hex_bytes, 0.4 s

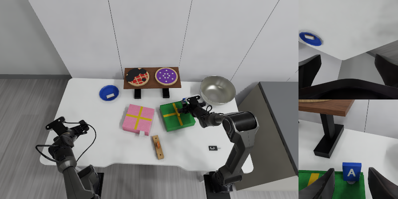R 223 879 561, -25 45 86, 96 -1 28, 42. L -356 782 332, -22 77 60, -82 19 -54, 100. Camera 982, 0 84 55, 100 0 0

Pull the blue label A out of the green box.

80280688B8087F67FD94D800800800800800800000
